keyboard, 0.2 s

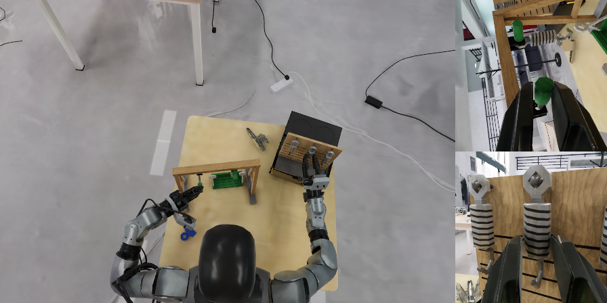R 294 883 386, -9 -31 95, 99 2 10, 21. L -68 865 265, 79 22 58, -26 97 -1, 14. Camera 1073, 2 91 42, 100 -2 0

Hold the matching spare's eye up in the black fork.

R> s2 x21 L> x14
